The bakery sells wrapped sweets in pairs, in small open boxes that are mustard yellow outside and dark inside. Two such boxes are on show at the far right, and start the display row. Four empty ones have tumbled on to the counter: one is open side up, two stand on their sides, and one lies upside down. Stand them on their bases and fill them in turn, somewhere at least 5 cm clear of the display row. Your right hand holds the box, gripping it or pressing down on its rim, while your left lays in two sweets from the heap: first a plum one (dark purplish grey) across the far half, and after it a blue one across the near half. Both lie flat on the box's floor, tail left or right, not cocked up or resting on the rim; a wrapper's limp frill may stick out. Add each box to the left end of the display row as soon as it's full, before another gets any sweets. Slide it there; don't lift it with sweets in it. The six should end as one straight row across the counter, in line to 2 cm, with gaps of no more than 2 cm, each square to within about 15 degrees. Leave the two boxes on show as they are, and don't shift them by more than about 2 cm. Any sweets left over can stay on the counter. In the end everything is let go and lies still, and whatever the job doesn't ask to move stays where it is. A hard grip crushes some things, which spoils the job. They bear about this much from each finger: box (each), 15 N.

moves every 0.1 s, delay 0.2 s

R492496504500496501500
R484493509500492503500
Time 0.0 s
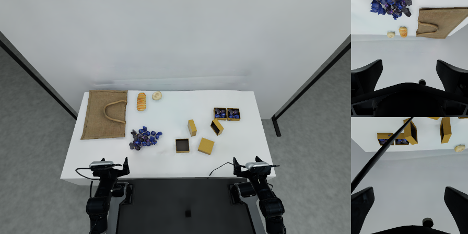C560 R584702316490545589401493492100 L433705315497551586400501495100

R473487515500487505500
R466483519500484506500
R467481519501485506500
R466479519501486507500
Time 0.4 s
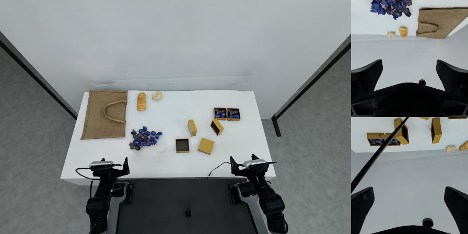C560 R578701318480546587402489483100 L433705315497551586400501495100

R464478519501486508500
R463478519501486508500
R461479520501487509500
R460480521500487510500
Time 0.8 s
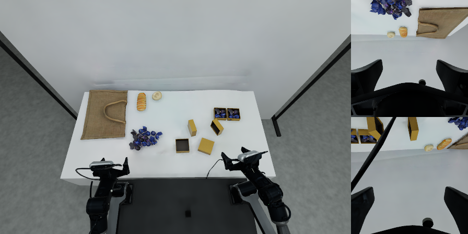C560 R567696323463545581407481468100 L433705315497551586400501495100

R459480521500488511500
R471483516500492508500
R471485517500494508500
R467487519499494509500
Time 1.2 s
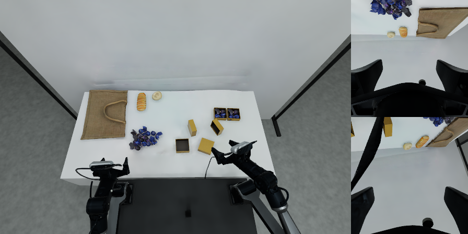C560 R554692328446542573416471455100 L433705315497551586400501495100

R461487522497493511500
R471489519498496508500
R471492520498497508500
R467495521497497508500
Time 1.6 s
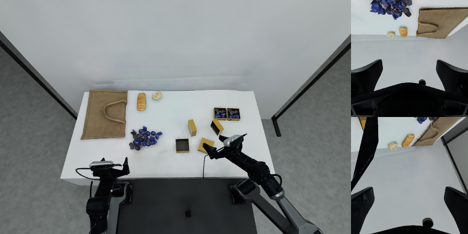C560 R544690333437539567423461450100 L433705315497551586400501495100

R462497524496497508500
R471496520498499507500
R472501520498501505500
R470507521497502505500
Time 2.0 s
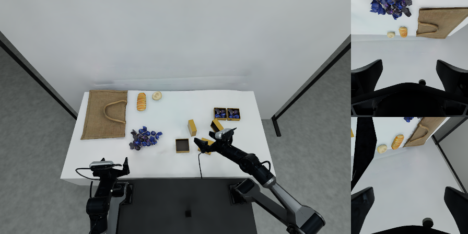C560 R533690339432538562428452450100 L433705315497551586400501495100

R465511524495502505500
R474508520497502503500
R475512518497503502500
R474517518497504501500
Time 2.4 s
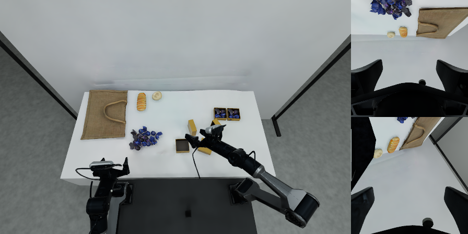C560 R523695344431539560429446454100 L433705315497551586400501495100

R471523519496505500500
R478517516497505501500
R481520514497506500500
R480525513497507498500
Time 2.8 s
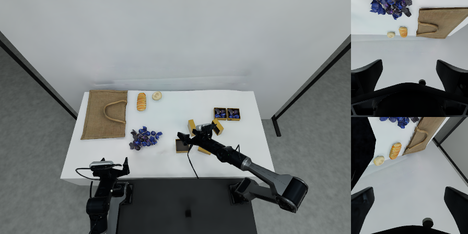C560 R516701348432542560428445458100 L433705315497551586400501495100

R479532514496507496500
R484525512498506496500
R487527510499506495500
R488530508499506493500
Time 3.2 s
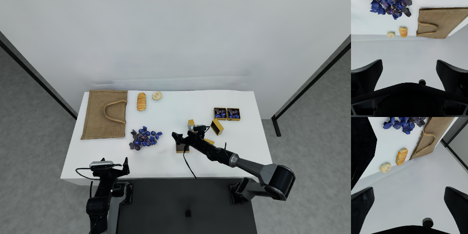C560 R509712351438548562424444468100 L433705315497551586400501495100

R487537507499507492500
R490529506499506493500
R493530504500506492500
R495533503501506490500
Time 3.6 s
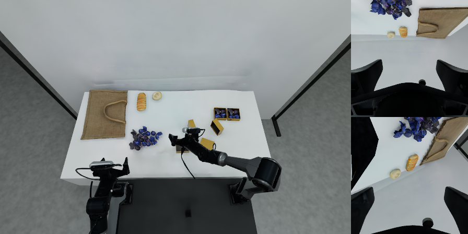C560 R506723353446554565418449475100 L433705315497551586400501495100

R496540502500507489500
R498531502501505491500
R501531500501506490500
R503534498502506488500
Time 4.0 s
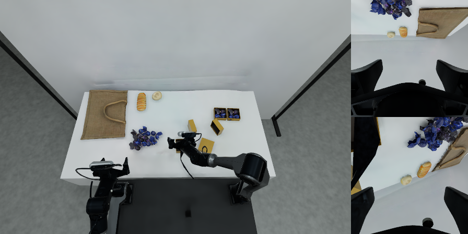C560 R505735352457560567411458481100 L433705315497551586400501495100

R505540497502507485500
R504528498502505489500
R507527497503505489500
R509527496503505488500
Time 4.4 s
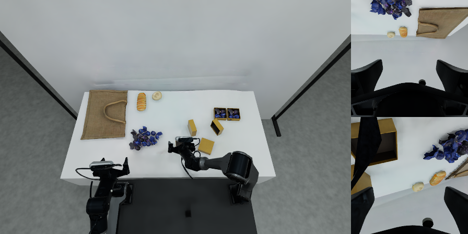C560 R507747351470565570405471487100 L433705315497551586400501495100

R510529495503505487500
R508521497503503489500
R507516498503503491500
R507514498503502491500
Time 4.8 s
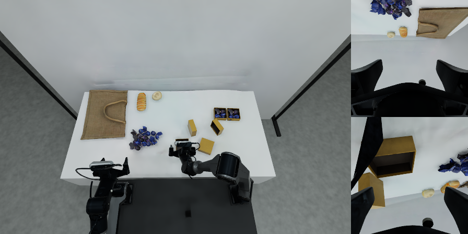C560 R510756349482566573402483491100 L433705315497551586400501495100

R507513498503502492500
R506512498503502493500
R505509499502502494500
R504508499502502495500
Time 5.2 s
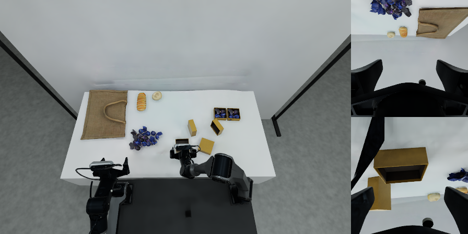C560 R513761348490566575401492493100 L433705315497551586400501495100

R504508499502501495500
R504508499502501495500
R504508499502501495500
R502505500502501496500
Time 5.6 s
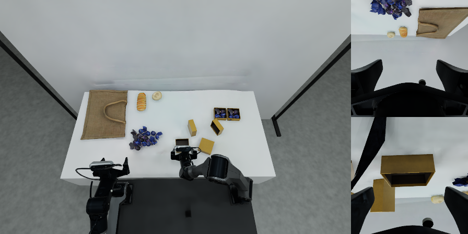C560 R514763347494565576400496495100 L433705315497551586400501495100

R501503501501500497500
R500501502
R499501502
R499501502
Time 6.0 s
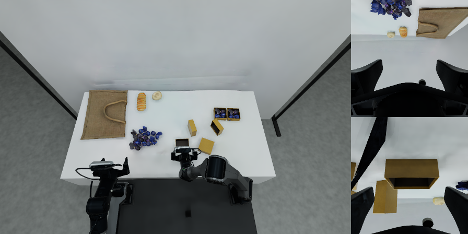C560 R516764346497565576400500496100 L433705315497551586400501495100

R499501501
hold
hold
hold
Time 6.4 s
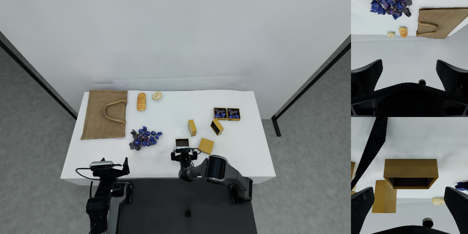C560 R515764346497565576400500495100 L433705315497551586400501495100

hold
hold
R498507505
R497514509501500501500
R497523512
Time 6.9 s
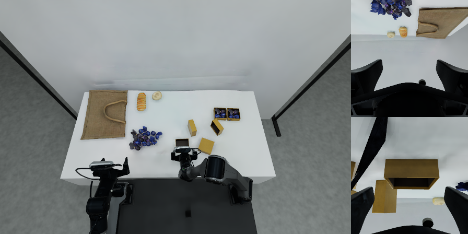C560 R515765347497564577400501496100 L433705315497551586400501495100

R498525513
R498520511
R497516508
R497513507
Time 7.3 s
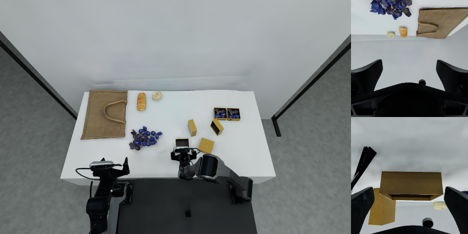C560 R515772349498564577400502496100 L433705315497551586400501495100

R498508505
R499504503
R498501502500499501483
R498500502500499501483
